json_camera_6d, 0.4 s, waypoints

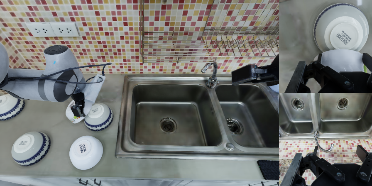R 297 -28 400, 4 15 99, -100 -1 4, 88. L -256 74 731, 1 61 79, -17 78 -60, 88. Camera 695, -2 -62 -79
{"right": {"position": [0.297, -0.028, 0.400], "rotation": [-0.020, 0.988, -0.151, -0.999, -0.014, 0.041], "gripper": 0.088}, "left": {"position": [-0.256, 0.074, 0.731], "rotation": [0.985, 0.133, -0.113, -0.175, 0.781, -0.600], "gripper": 0.088}}

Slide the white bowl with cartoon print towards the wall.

{"right": {"position": [0.297, -0.028, 0.400], "rotation": [-0.020, 0.988, -0.151, -0.999, -0.014, 0.041], "gripper": 0.088}, "left": {"position": [-0.273, 0.078, 0.739], "rotation": [0.979, 0.148, -0.142, -0.204, 0.772, -0.601], "gripper": 0.088}}
